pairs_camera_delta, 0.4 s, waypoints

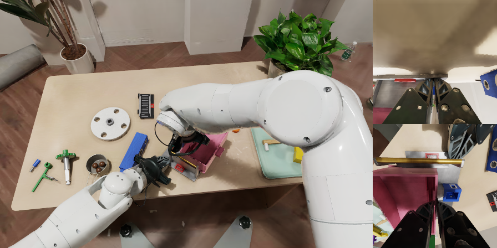R 18 43 824, 14 31 94, -84 -46 28, 3. L -68 124 867, 49 -26 83, -80 -50 32, 0. Camera 816, 0 -53 -85

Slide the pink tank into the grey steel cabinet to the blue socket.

R: position x=-11 y=-7 z=+3 rotation rx=+0.7 ry=+0.1 rz=+0.3 grip=-3 | L: position x=-1 y=+4 z=+1 rotation rx=-0.4 ry=-0.1 rz=-0.3
